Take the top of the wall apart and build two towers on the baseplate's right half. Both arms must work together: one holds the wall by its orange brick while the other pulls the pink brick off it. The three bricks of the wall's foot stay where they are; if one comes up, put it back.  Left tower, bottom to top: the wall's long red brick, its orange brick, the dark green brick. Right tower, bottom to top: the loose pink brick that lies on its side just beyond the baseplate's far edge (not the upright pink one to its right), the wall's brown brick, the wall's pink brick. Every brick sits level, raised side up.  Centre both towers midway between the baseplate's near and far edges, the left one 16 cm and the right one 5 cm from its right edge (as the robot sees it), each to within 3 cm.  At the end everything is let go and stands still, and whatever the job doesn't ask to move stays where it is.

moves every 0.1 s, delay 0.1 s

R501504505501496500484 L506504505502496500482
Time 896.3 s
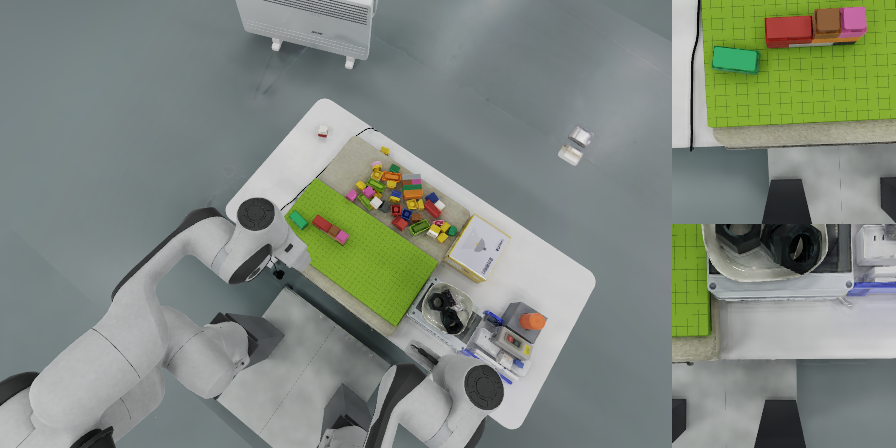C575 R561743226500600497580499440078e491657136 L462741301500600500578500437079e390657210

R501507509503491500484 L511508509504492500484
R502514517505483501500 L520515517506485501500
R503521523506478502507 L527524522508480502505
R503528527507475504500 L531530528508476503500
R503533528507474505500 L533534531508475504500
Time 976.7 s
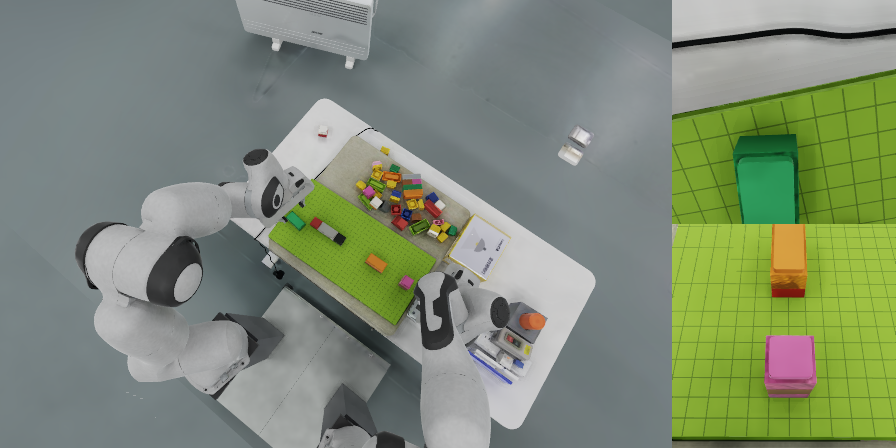C575 R566782276467591523557500582060e532659192 L465791340525594476573498569062e414661277

R501504504 L498508495
R501504504 L497505496
R501504504 L497502497
R501504504 L497500498
R501504504 L497500498
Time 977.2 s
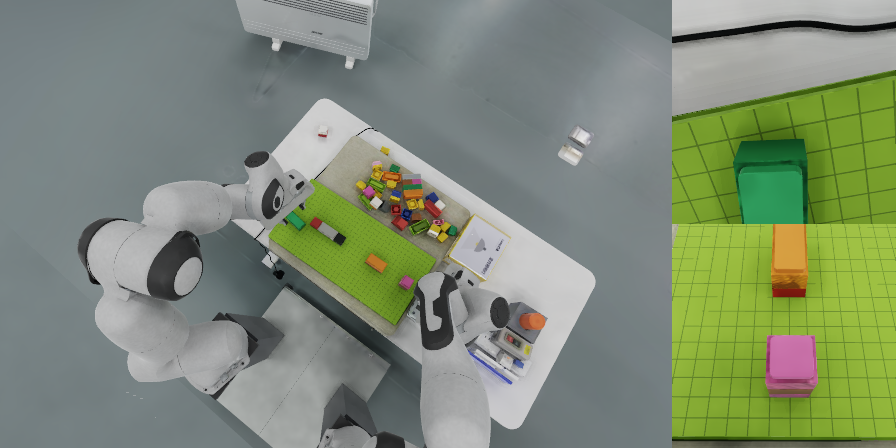C575 R566782276467591523557500582060e532659192 L465794339525594475573499568062e414662280

R501503504 L497500498
R501503504 L497500497
R502501504 L497500496
R503500504 L497500496
R502500504 L498499497
R502500503 L498498498
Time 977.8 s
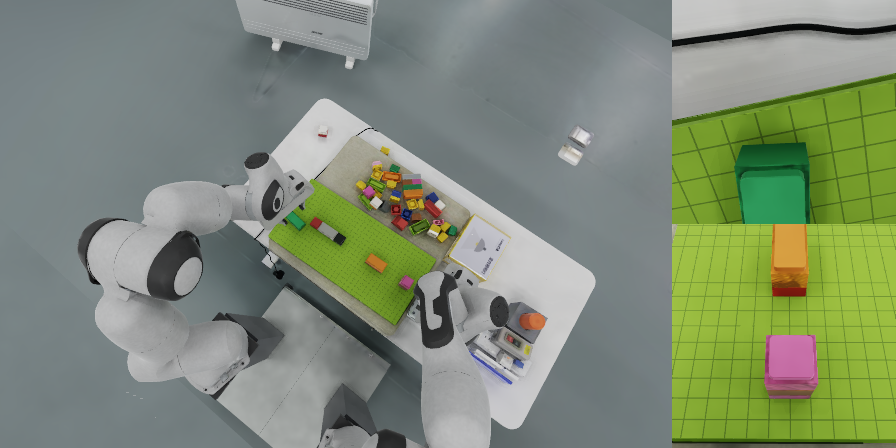C575 R566783277466591523557500582060e532659192 L465794339525594476573498568062e414662280

L498497499
L499497499
L499497499
L499497499
L499497499
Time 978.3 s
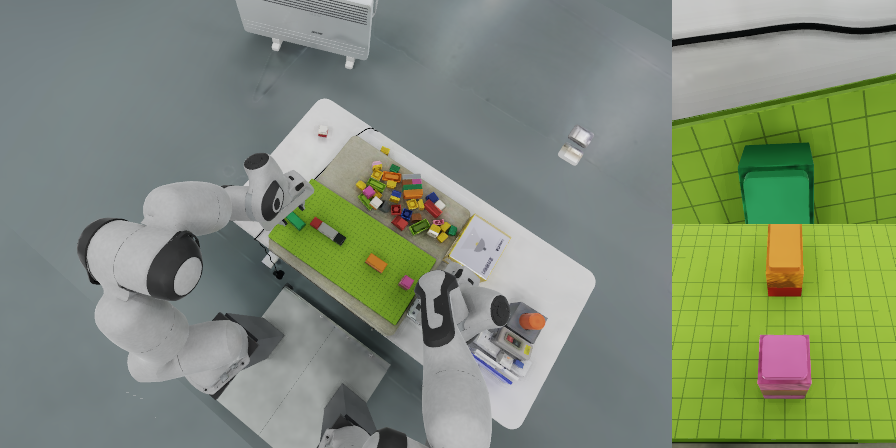C575 R566783277466591523557500582060e533660193 L465795338525594476573498568062e414662279

L499497499
L499498499
hold
hold
hold
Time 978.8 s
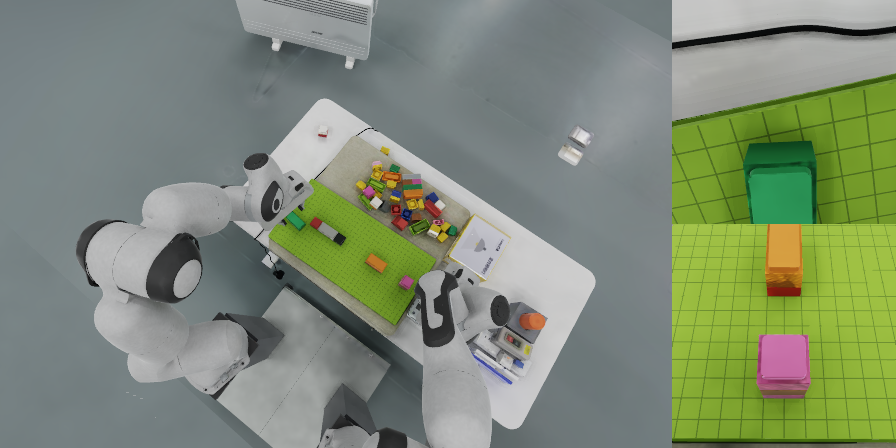C575 R567783278466591523557500582060e533660193 L464794338524594476574498568062e414661278

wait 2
L503509497499497500500
L505518494499494500500
L508525493499495500500
L511531493499497499500
L512530495
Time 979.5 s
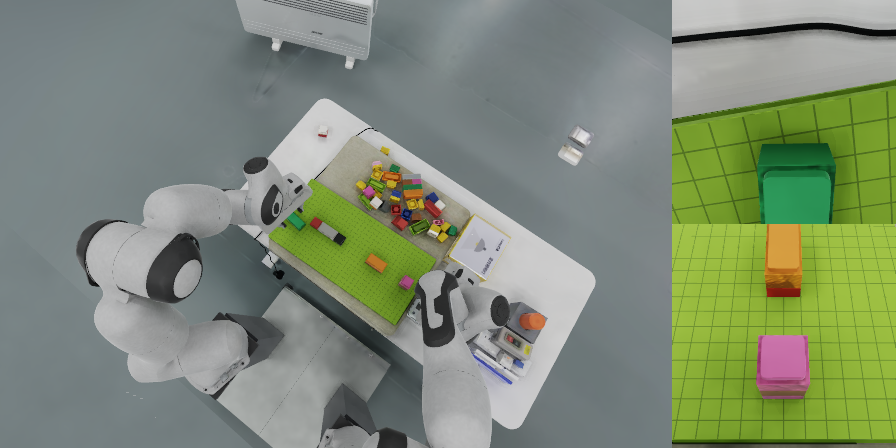C575 R566783278466591523557500582060e533660193 L464796336524594477571499571062e414662279

L511528498
L508521501
L506516503
L504511505
L504509506
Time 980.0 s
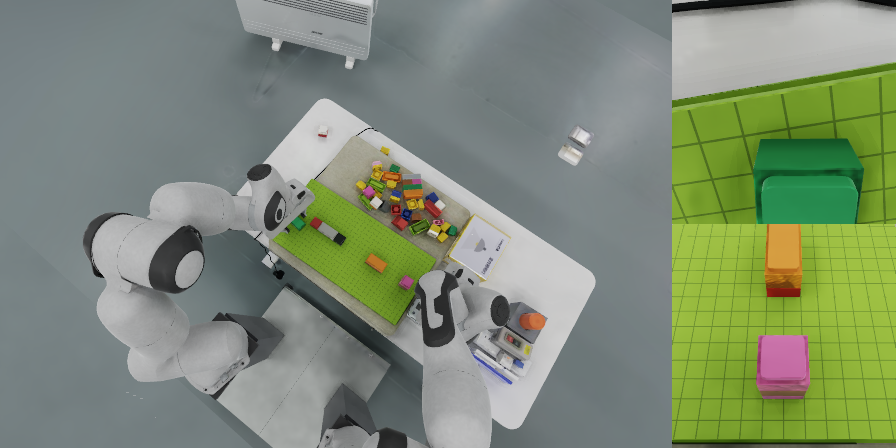C575 R566783278466591523557500582060e533660193 L466801334525594477570499571062e414664283

L504508506500500500490
L504508506500500500490
L504508506500499500460
L504508505500499500460
L504508505500499500463
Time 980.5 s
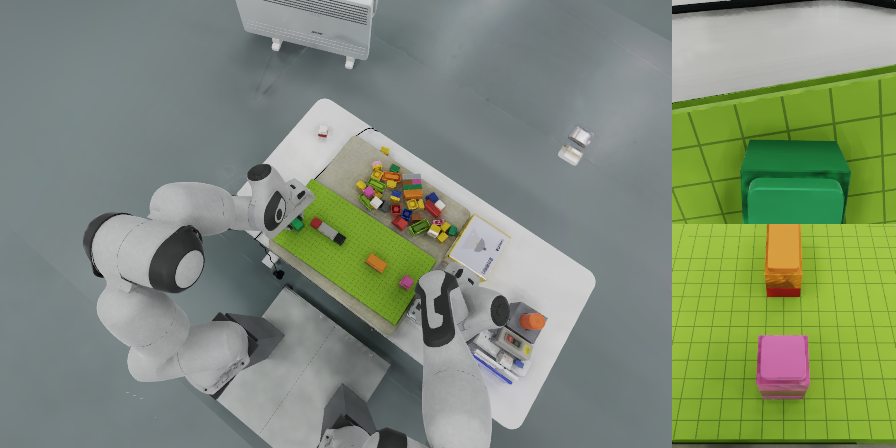C575 R566783278466591523557500582060e533660193 L466801334525594477570499571034e414664283

L505508505500500500469
L505507505500500499469
L505507505500500499469
L504503504
L503499503
L503489503
L503479503
L510465500
L516451497499498499490
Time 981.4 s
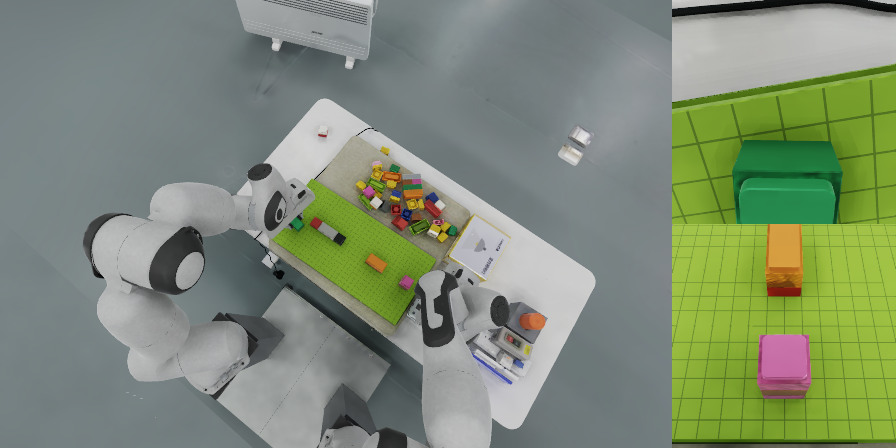C575 R566783277466591523557500582060e533660193 L466800335524594478571499571031e414663281

L527455490499496499490
L536464483499496499490
L540476478499495499490
L542487473498495499490
L543493471498495499490
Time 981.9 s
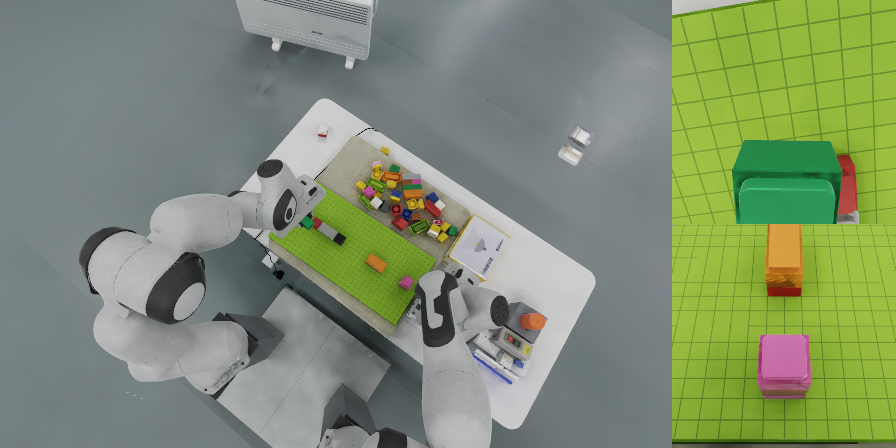C575 R566783277466591523557500582060e533660193 L477787331525595479569498573031e418658272

L542496473499495499490
L543496474499495498490
L544496475500494498490
L544496475499494498490
L545497475499494498490
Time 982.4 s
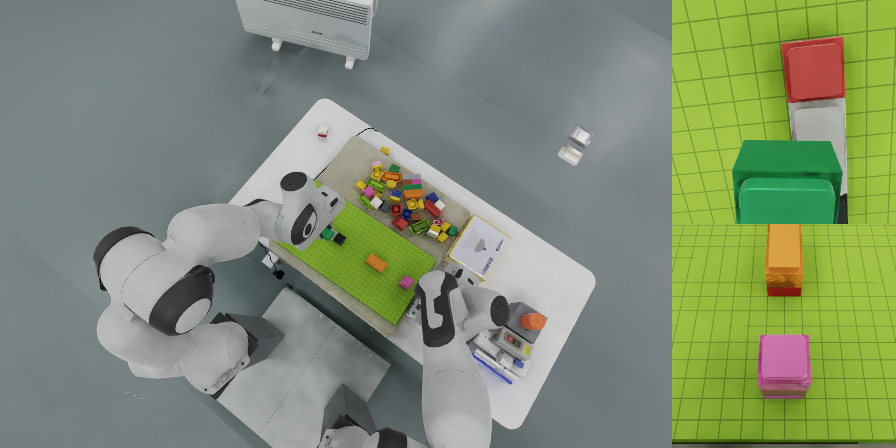C575 R566783277466591523557500582060e533660193 L492786322525595479565499576031e423658270

L545498475499494498490
L546498477499495497490e517504501
L547499477498495497490e518505503
L549500478498495497490
L550500480497494497490
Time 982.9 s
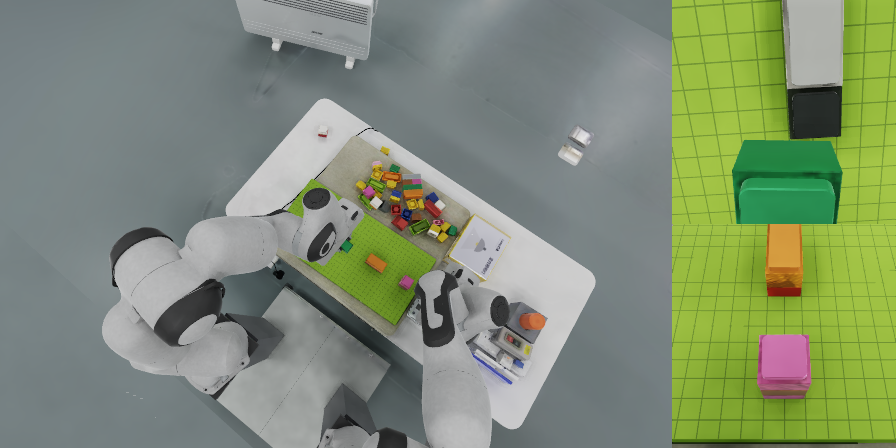C575 R566783277466591523557500582060e533660193 L507784312525595482562498579031e428658267

L551503481497495497490
L549507483497496497490
L546510485497497498490
L537511490497498498490
L532514493497499498490
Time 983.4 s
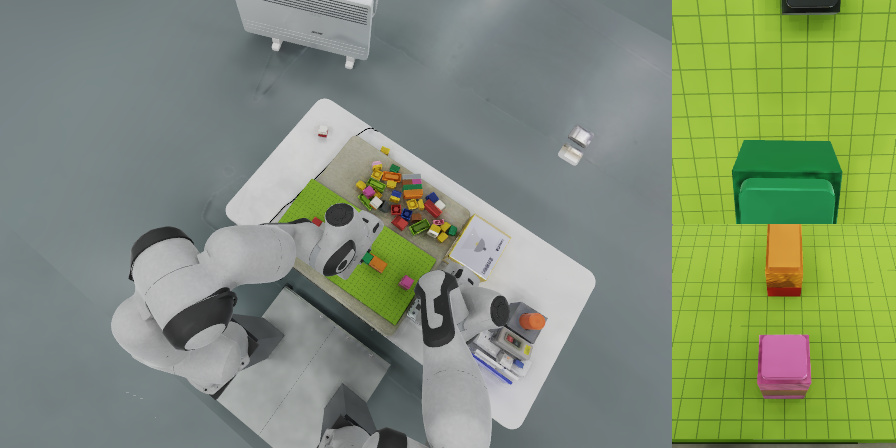C575 R566783277466591523557500582060e533660193 L523783302527595483558498582031e434659268

L527515496
L524516497
L522515498
L519512499
L516513501
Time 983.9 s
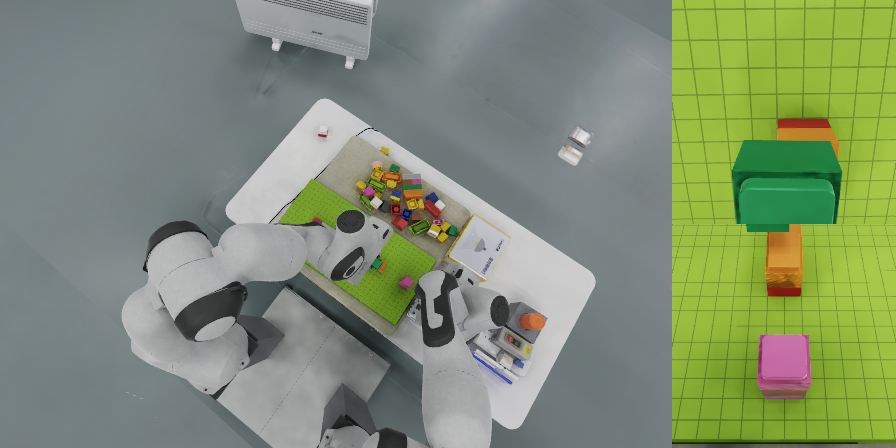C575 R566783277466591523557500582060e533660193 L529786299528594482558498582031e437662271

L513513502
L511515503
L511515503
L511515503
L511514503
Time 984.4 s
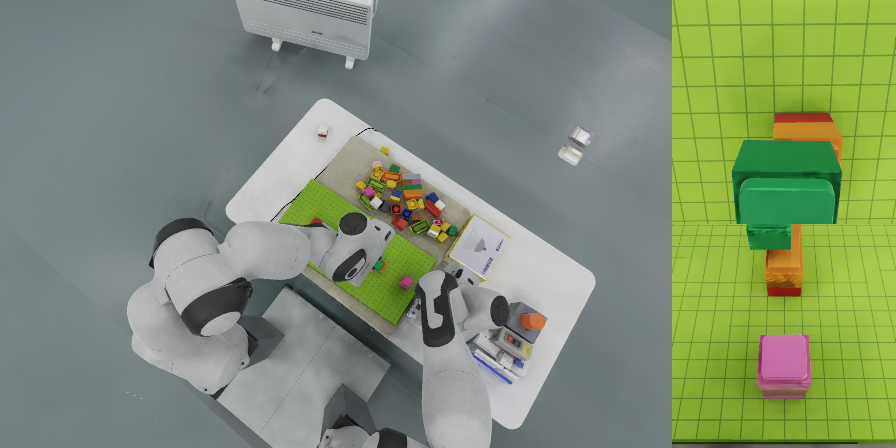C575 R566783277466591523557500582060e533660193 L530789299528594482558498582031e439664273

L510511503
L510509503
L509508504
L509507504
L509507504
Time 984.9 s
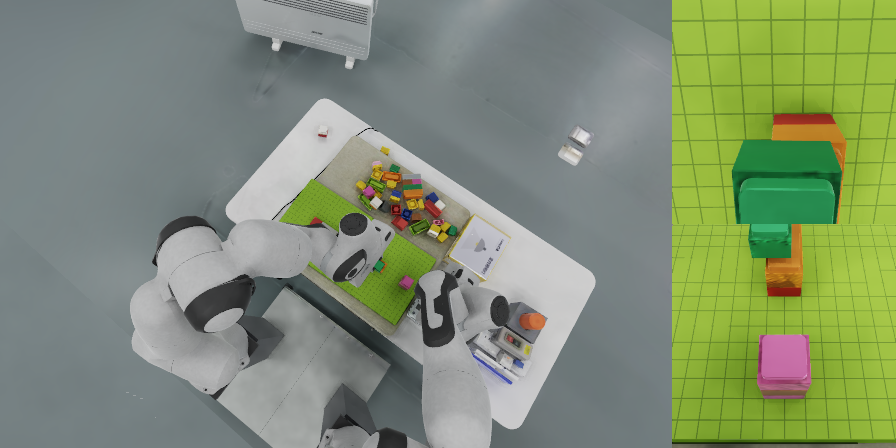C575 R566783277466591523557500582060e533660193 L531790299528594482558498582031e440665274

L508506503
L506505502
L504503501
hold
hold
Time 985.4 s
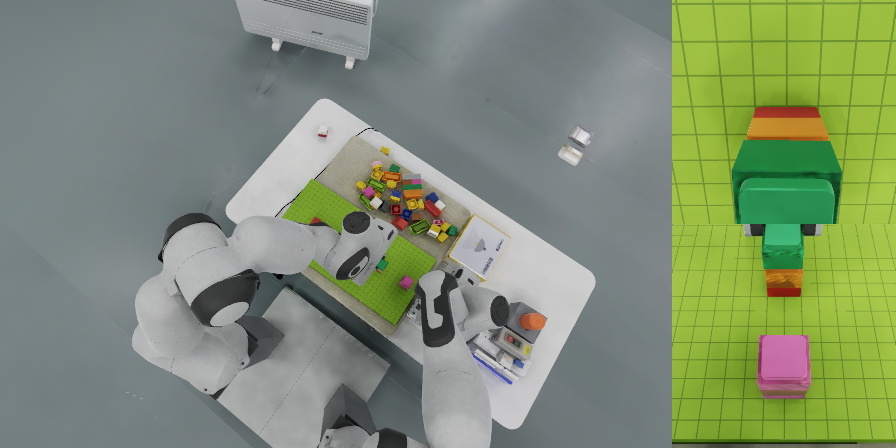C575 R566783278466591523557500582060e533660193 L533792300529594481557499582031e441667276

L498500499
L498500499
L499504500500498501490
L499508500500497501490
L500509500500496501490
L499511500500500500490
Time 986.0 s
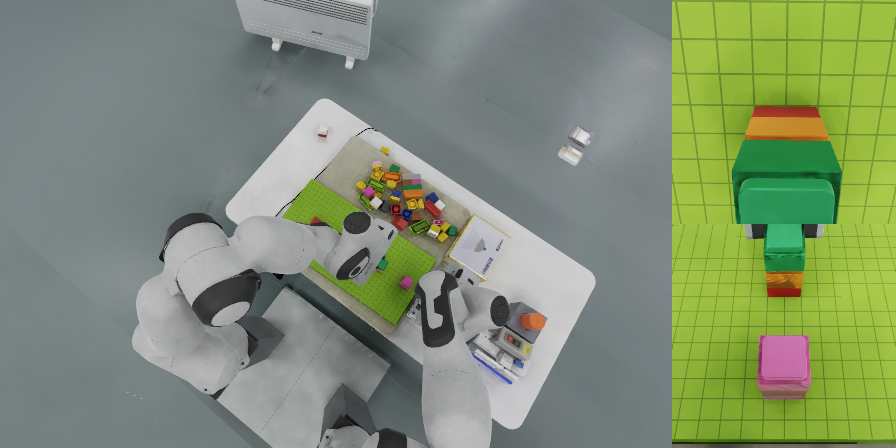C575 R566783277466591523557500582060e533660193 L533792300529594482556499583031e442667276

L498513499500503500490
L497513499500504500490
L497514499500503500490
L496517498499501500490
L496517498
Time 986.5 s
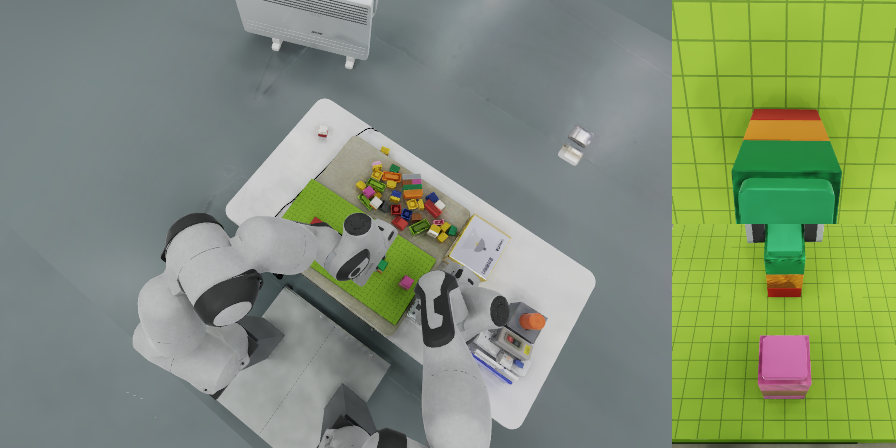C575 R566783277466591523557500582060e533660193 L533793300529594482557498582031e443667276

L496517498
L496516498
L496516498
L496516498
L496516498
L496516498
L496516498
L497511499
L498506499
L499501500
L500496500
L500496500499500500532
L500496500499500500532
L499490501499500500530
L498484501499500500509
L495474503
